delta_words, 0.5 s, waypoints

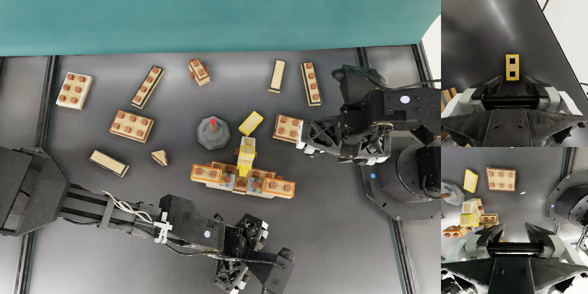R 225 557 159, 2 100 1, 98 -2 -19, 51. L 80 687 -51, 42 88 -23, -46 -1 -89, 51. Camera 704, 1 96 29, 100 -1 0

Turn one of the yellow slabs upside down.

R tipaway 0 open 1 L right 2 up 4 near 1 tipright 1 close 42
